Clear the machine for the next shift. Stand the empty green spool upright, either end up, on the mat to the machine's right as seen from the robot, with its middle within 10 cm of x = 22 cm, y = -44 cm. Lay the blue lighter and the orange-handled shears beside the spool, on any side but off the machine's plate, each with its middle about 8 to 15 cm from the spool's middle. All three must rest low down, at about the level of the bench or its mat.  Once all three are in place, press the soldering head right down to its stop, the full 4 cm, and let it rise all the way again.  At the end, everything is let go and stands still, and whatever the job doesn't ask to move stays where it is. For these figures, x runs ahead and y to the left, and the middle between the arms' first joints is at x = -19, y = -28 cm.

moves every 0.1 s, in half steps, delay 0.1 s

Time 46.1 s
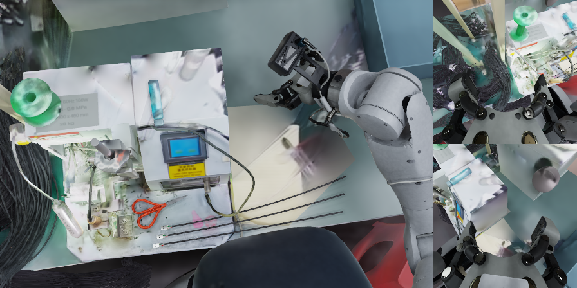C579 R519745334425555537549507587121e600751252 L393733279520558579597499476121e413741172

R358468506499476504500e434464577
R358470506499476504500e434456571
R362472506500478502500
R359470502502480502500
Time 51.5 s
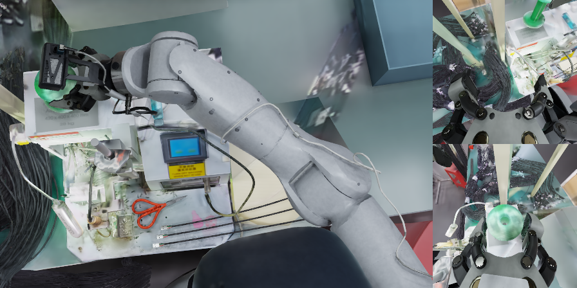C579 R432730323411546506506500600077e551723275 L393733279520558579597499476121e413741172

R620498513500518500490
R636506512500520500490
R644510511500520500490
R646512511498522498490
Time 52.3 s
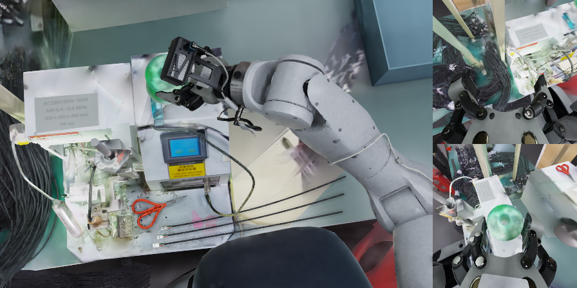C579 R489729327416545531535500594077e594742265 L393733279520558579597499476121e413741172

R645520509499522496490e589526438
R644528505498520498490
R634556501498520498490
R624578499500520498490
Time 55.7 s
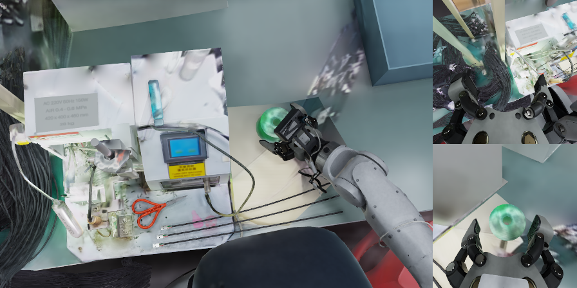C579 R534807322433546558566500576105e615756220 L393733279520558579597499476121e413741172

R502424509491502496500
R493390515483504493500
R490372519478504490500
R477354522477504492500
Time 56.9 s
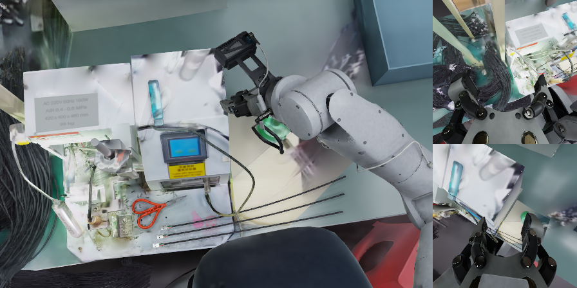C579 R507750323459587528581521555069e594728273 L393733279520558579597499476121e413741172

R375472507489514470489
R374484497489512470494
R380486498491512470500
R403496498490510476500
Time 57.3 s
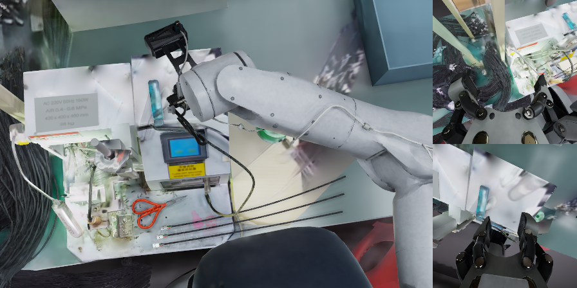C579 R483748323481596521589508544059e570704284 L393733279520558579597499476121e413741172

R421504497494510480500
R455514500496506489500
R478514498
R496510501e491488496
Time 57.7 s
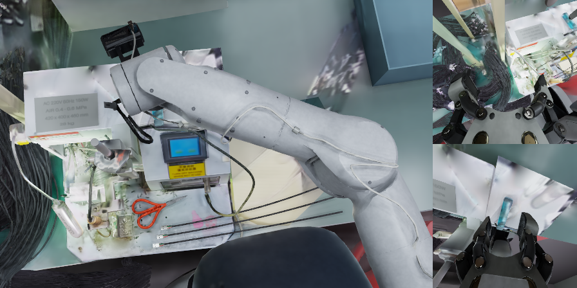C579 R472750322490598518591502541059e551695281 L393733279520558579597499476121e413741172

R498506500e496486499
R502496509
R501496506
R500496502
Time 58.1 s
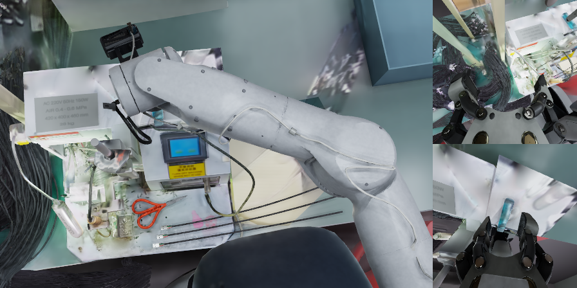C579 R472751322490598518591502540059e550694281 L393733279520558579597499476121e413741172

R500496502
hold
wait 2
R500506502500506498500
R499512504500510498500
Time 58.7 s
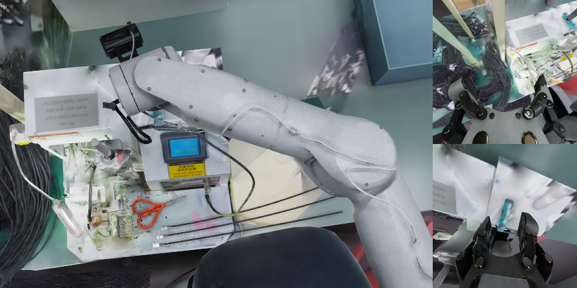C579 R472751322491598518592502539059e550694281 L393733279520558579597499476121e413741172

R498512502500508498500
R498514500e494488497
R498516498e498486500
R505512505
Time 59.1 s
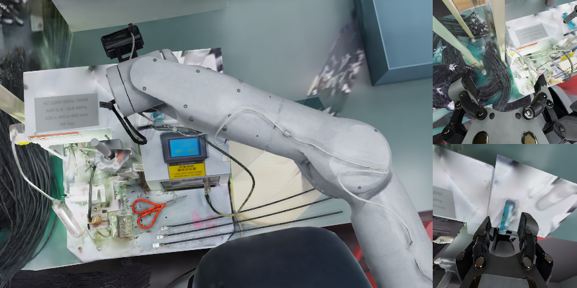C579 R472754322492598519593501536059e549694280 L393733279520558579597499476121e413741172

R504510503
R500512500
R502514498
R502514498e500488500
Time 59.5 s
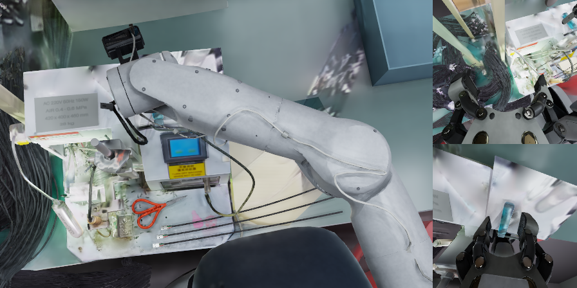C579 R472755323492598519593501536059e549693280 L393733279520558579597499476121e413741172

R502514498e498484500
R500500500
R500500500500500500500
R500510498
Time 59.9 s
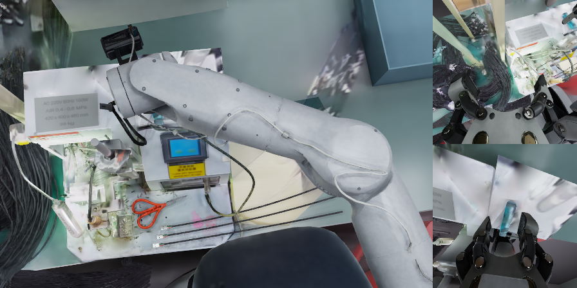C579 R471754322491598518593502536059e549693280 L393733279520558579597499476121e413741172

R502506498
R500502500500500500470
R500500500500500500470
R502500500500500500460e500486500
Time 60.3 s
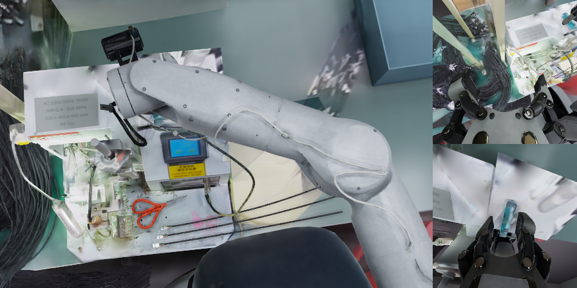C579 R471755322491598518593502536033e549693280 L393733279520558579597499476121e413741172

R502500500500500500467e500486500
R503498505502500498479
R500500500500500500482
R498500498498500502482
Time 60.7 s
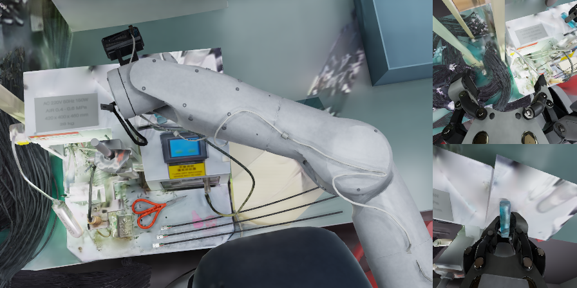C579 R471755322491598518593502536019e549692280 L393733279520558579597499476121e413741172

R498502498498500500482
R500492502
R500480500
R498468500
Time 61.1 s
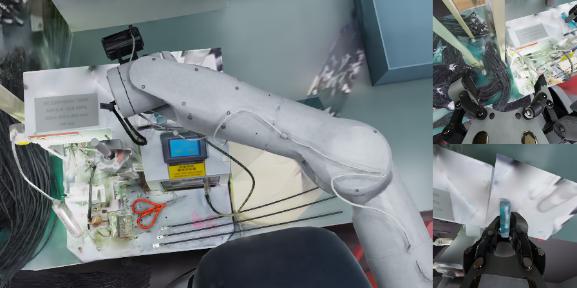C579 R471754322491598518593502536019e549690280 L393733279520558579597499476121e413741172

R498460500
R498472500e501470496
R498488500e500480498
R503498505
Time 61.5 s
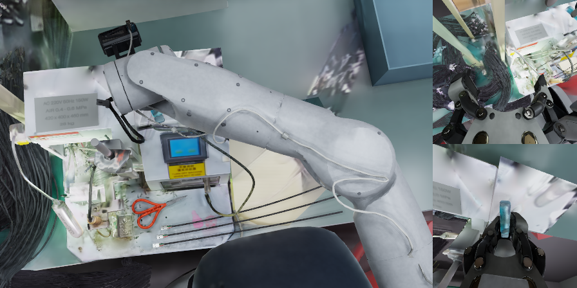C579 R471749322491598518593502536019e548687280 L393733279520558579597499476121e413741172

hold
hold
hold
hold
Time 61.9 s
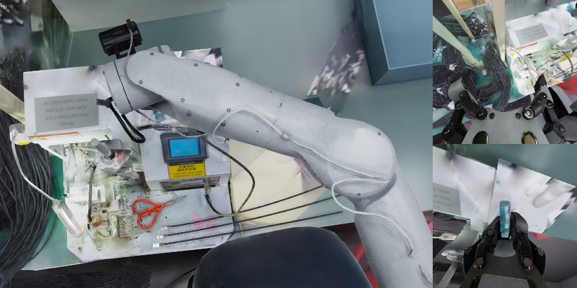C579 R471749322491598518593502536019e548686279 L393733279520558579597499476121e413741172

hold
hold
R508490500
R516482501
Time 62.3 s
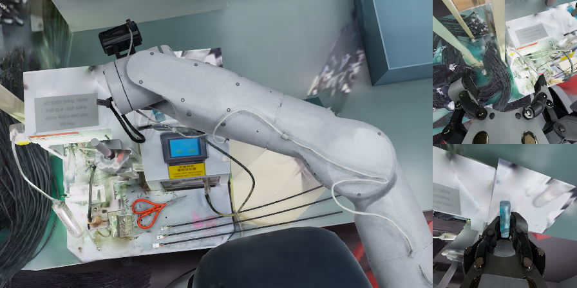C579 R471748321491598518593502537019e551685280 L393733279520558579597499476121e413741172

R548470505
R574462506500500502490
R608470510500496502490e618456520
R630484510500492502490e634460513
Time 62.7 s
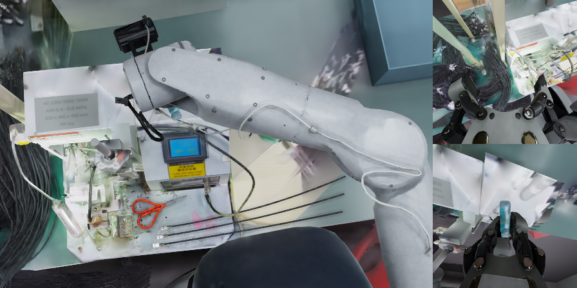C579 R484743321489598517592503539019e564681283 L393733279520558579597499476121e413741172

R643510519502490498490
R637530516500490500490
R628558512498490500490
R622576513498490500490
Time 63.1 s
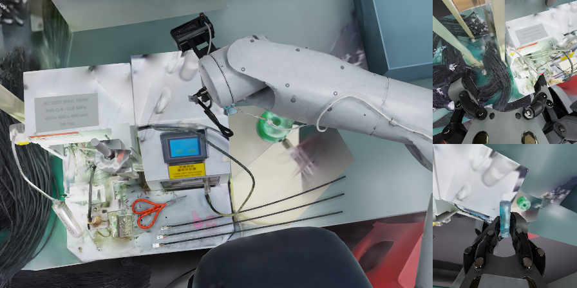C579 R510747324488598518588502548019e588680283 L393733279520558579597499476121e413741172

R612592511498490500490
R602600509498490500490
R597610506498490500490
R591614505498490500490
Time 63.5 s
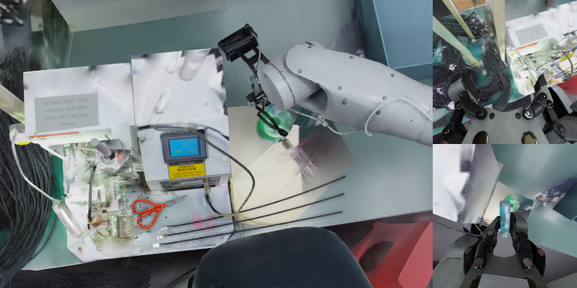C579 R529766327486598517583502556019e605688280 L393733279520558579597499476121e413741172

R587616504496490497490
R585616504496492497490
R582618505496494499490
R583620503496494499490e531564477
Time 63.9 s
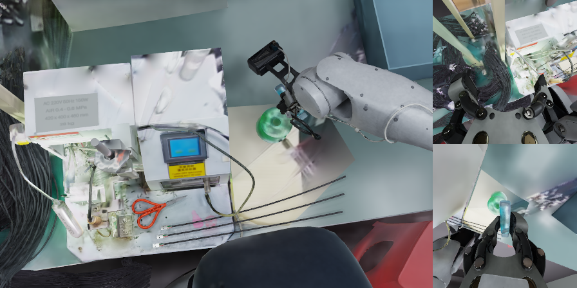C579 R545788329485598515577502563019e613698276 L393733279520558579597499476121e413741172

R579622503498494498490e522566480
R571622499498494500490
R557604499
R549592497496498497490
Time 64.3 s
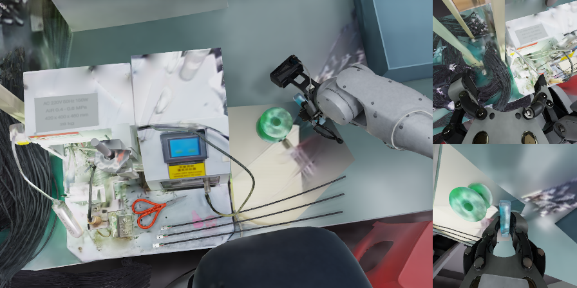C579 R559813330484598514574502568019e615709273 L393733279520558579597499476121e413741172

R527568497
R515550497
R506534499
R504526499e497522495
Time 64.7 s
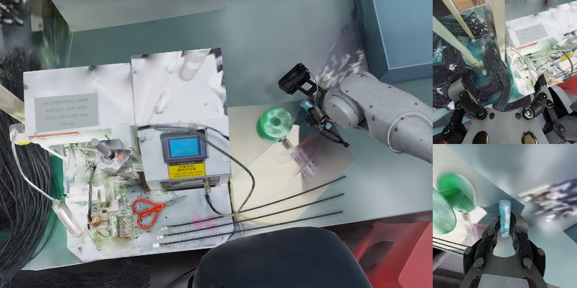C579 R561821330484598513573503568019e614713273 L393733279520558579597499476121e413741172

R503514496e501516494
R501506496
R502502498500500500526
R504502499500500500526
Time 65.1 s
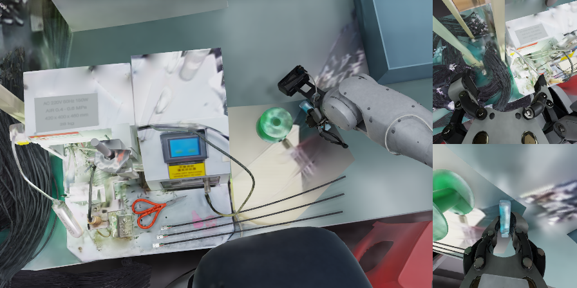C579 R561823330484598513573502568023e613715273 L393733279520558579597499476121e413741172

R504502499500500500521
R502502498500500500505
hold
hold
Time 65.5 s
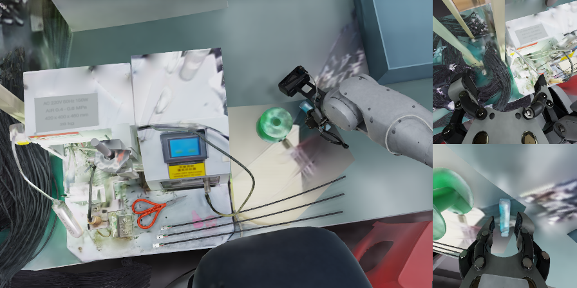C579 R562823330484598513573502568044e614714273 L393733279520558579597499476121e413741172

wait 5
R500488500
R500476498
R492446488503494494500
R486422477506488491500
R472404452506480489500
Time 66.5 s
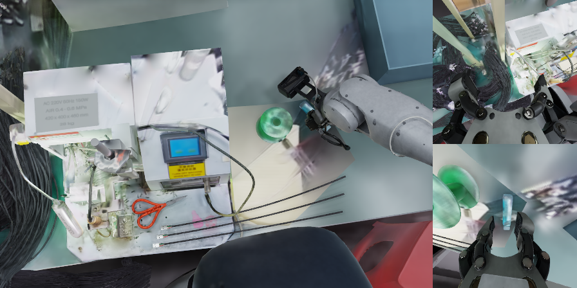C579 R560814326487598514570499572044e617710272 L393733279520558579597499476121e413741172

R470400431507476485500
R463402416507472485500e527466485
R462406411505472487500e521474488
R455414406504474491500
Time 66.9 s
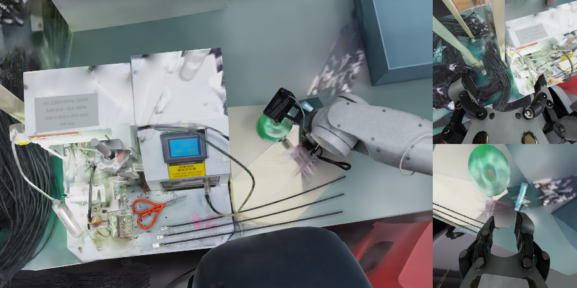C579 R554795310496599516555489583044e621703270 L393733279520558579597499476121e413741172

R453416406504476491500
R445424402502476490495
R437430405501474492495
R421444404501474496492
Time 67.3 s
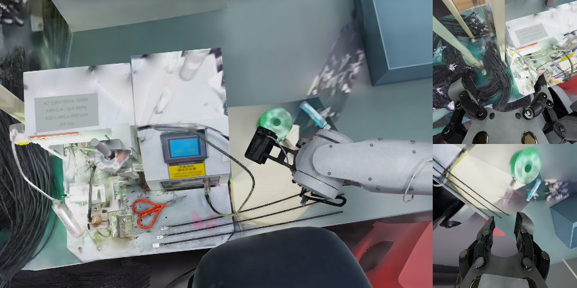C579 R542779288500599517539485591039e615697274 L393733279520558579597499476121e413741172

R410456408500474498495
R394480417498472500494e390476554
R383498429499472504500e375482550
R379524451503470507493
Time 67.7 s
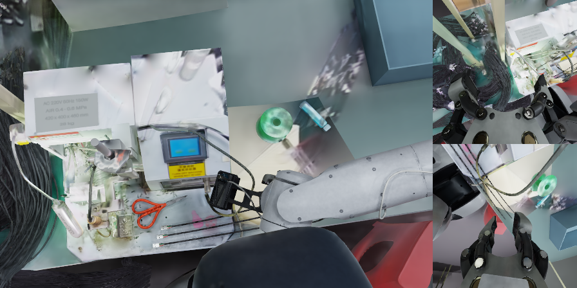C579 R523775274496599516525486596033e600696282 L393733279520558579597499476121e413741172

R379542461503468507495
R383564474504464509494
R385574484508462512500
R401586496510464510500
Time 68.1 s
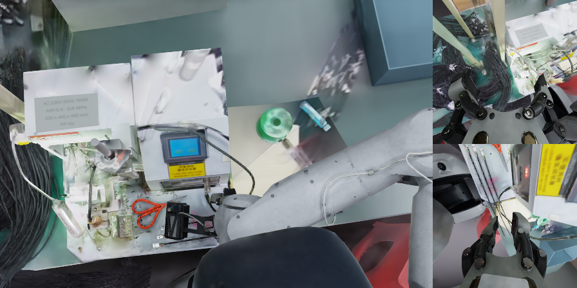C579 R499786269484597518502482598026e579701285 L393733279520558579597499476121e413741172

R406594504510462510500
R422600512511464508500
R435602518513466509500
R458590517509476506500
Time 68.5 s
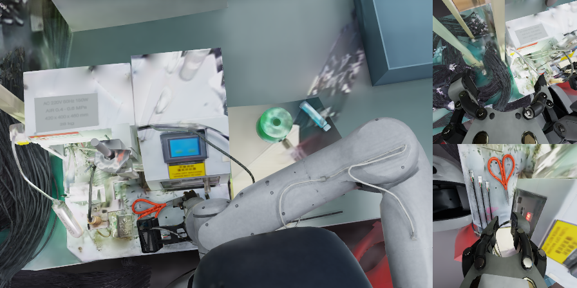C579 R480804272469593520477472593026e567710284 L393733279520558579597499476121e413741172

R473578515506488501500
R484552511504494501500e485538485
R491534504e492530488
R496516499
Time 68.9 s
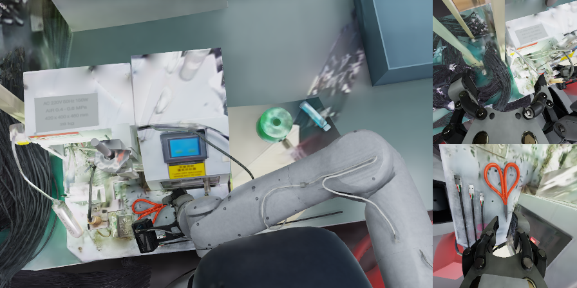C579 R477815275467592521472469591026e562716281 L393733279520558579597499476121e413741172

R498506502
hold
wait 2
R496504501
R491508502
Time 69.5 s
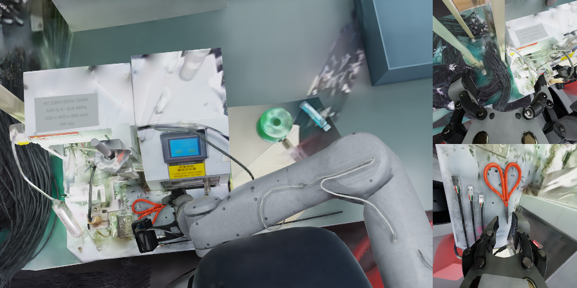C579 R476816275467592521472469591026e562718280 L393733279520558579597499476121e413741172

R489510502498500498500
R494508501
R496508501
R496512501
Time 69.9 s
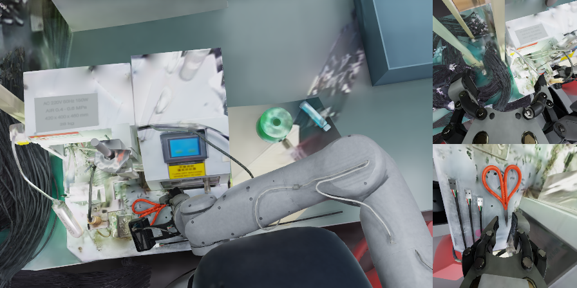C579 R475818275468592520472470591026e560719280 L393733279520558579597499476121e413741172

R496512501
R500510500
R502508500
R502508500
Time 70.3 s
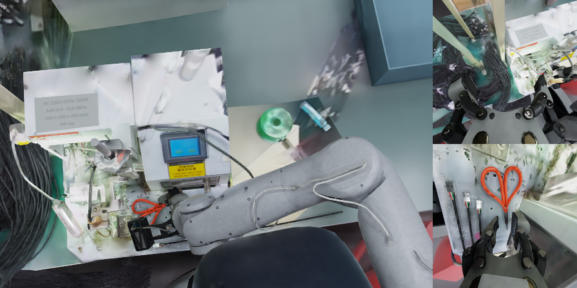C579 R474820276468592520472470591026e560720279 L393733279520558579597499476121e413741172

R502508500
R500508498
R500508498
R500508500
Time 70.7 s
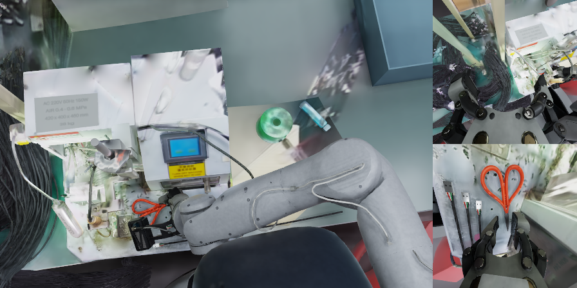C579 R474821275467592520472470591026e559721279 L393733279520558579597499476121e413741172

R502508500
R504510499
R500500500
R500500500500500500500
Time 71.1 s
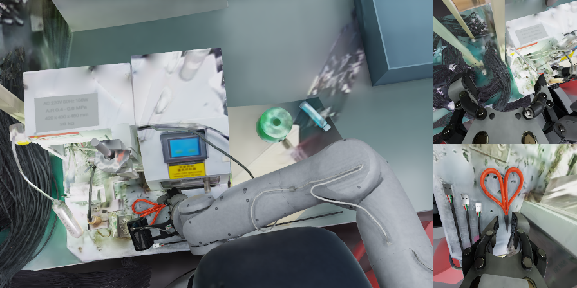C579 R473821275467592520472470591025e559721279 L393733279520558579597499476121e413741172

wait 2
R502504500500500500491
R502506500500500500491
R502506500500500500486
R502506502500500500491
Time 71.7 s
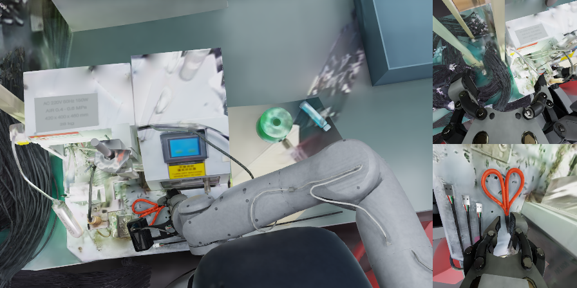C579 R473822276466592520472469591011e559721278 L393733279520558579597499476121e413741172

R502504500500500500488
R503504496500500498492
R503504496500500498493
R503504496498500500493
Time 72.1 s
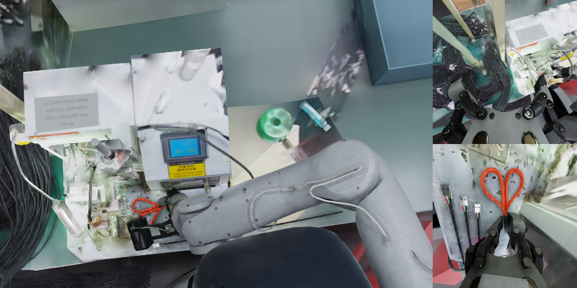C579 R473822276467592521472469591008e559721279 L393733279520558579597499476121e413741172

R503504496498500500493
R507496495
R512490492
R516478489
R518468493
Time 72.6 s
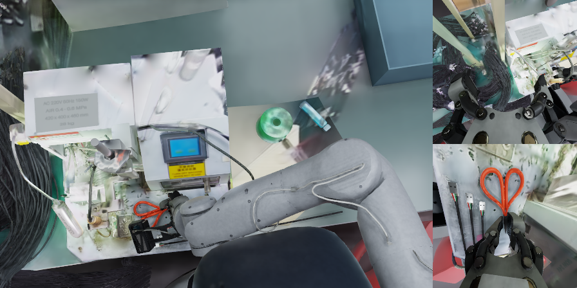C579 R475820274467592520471470591008e560721279 L393733279520558579597499476121e413741172

R509476498
R501488504
R499496506
R499496506
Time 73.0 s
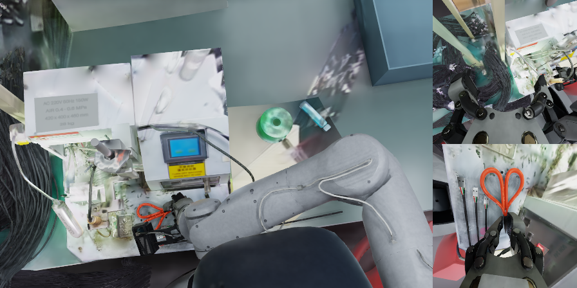C579 R476818273467592520471470591008e562719280 L393733279520558579597499476121e413741172

R499496504
hold
hold
hold
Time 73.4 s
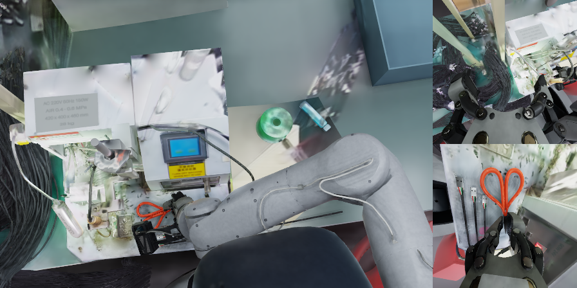C579 R476817273467592520472470591008e563718281 L393733279520558579597499476121e413741172

hold
R505490497
R511480494
R521452488500494500493
R532430482500490500493
R543404480502480500493
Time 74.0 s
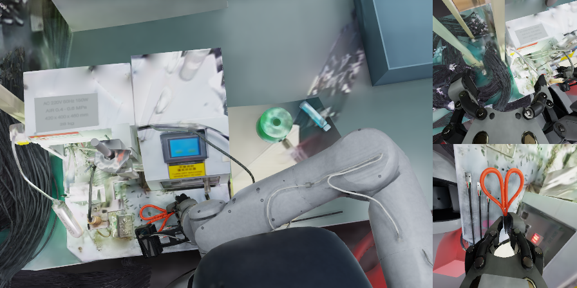C579 R482806270466592518466470589008e569710283 L393733279520558579597499476121e413741172

R553392477502474500493
R565386490502468502493e599428513
R575388502502464502493e620430500
R590400521502466500493
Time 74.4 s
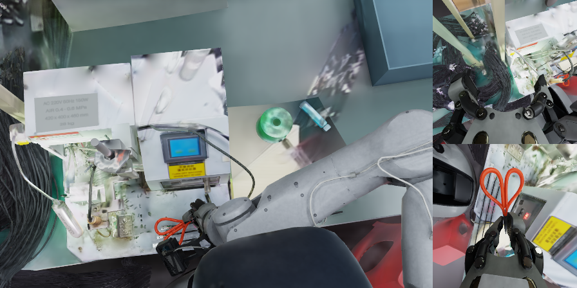C579 R493787266463593510447471580008e585698284 L393733279520558579597499476121e413741172

R594410528502466502493
R608430541502470502493
R619450547502476500493
R625480550502484500493e645512413
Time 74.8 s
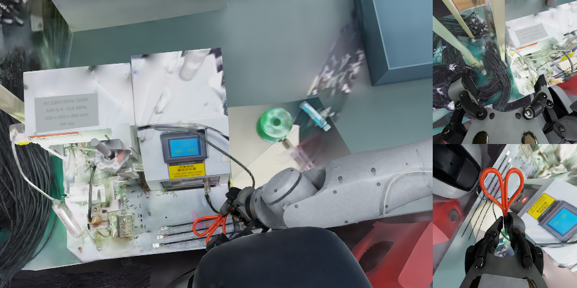C579 R517772273462592500427470561008e615688273 L393733279520558579597499476121e413741172

R625500550500488500493e630536403
R620534541498500502493
R617556540498508502493
R608582531494518499493
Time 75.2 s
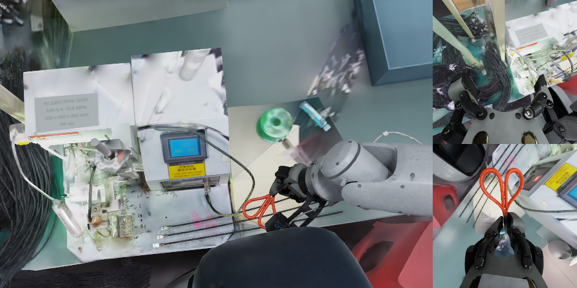C579 R538777281461592500425468558008e633692259 L393733279520558579597499476121e413741172

R598594531496528499493
R584606528496534499493
R576612531494540499493
R562616536496544497493
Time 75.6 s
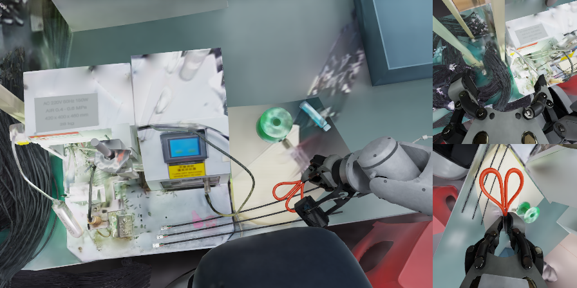C579 R555799291461591511445467577008e638699252 L393733279520558579597499476121e413741172

R555616543496548497493
R538600536494538497493
R527586532496530497493
R512564521498518500493e480536519
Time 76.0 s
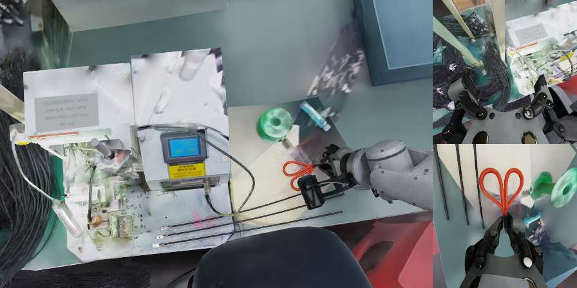C579 R562815300465592519466468589008e636704255 L393733279520558579597499476121e413741172

R506548509498510498493e486532510
R502534502
R499526496
R499514496
